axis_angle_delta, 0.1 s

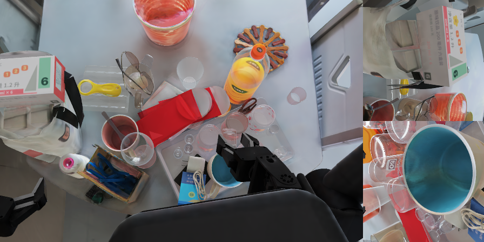R 271 -117 161, 68 19 -71, 2 96 27, 55. L 250 337 258, 77 -20 -60, -25 -97 0, 107. Camera 159 20 898, 23 -3 -97, -14 -99 0

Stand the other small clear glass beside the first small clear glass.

right position: -0.5 -0.3 -0.5; rotation: -0.88 0.45 -0.14 0.9; gripper: 5.6
